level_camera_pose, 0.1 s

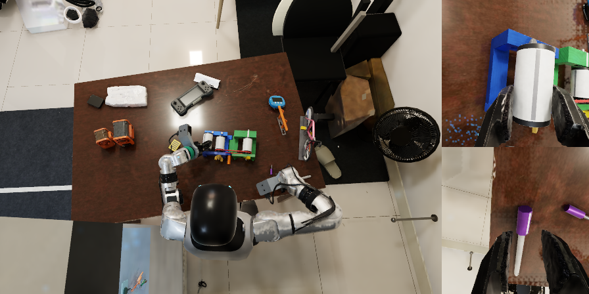R 236 1023 173, 4 100 1, -27 0 96, 29. L -75 996 340, 55 63 54, 78 -62 -8, 40. Camera 1078, -1 95 31, 100 1 0
R559756293504600501473500596029 L481749335555563554578438492040

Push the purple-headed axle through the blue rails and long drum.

R559757293504600500473501596029 L481749335555563554578438492000
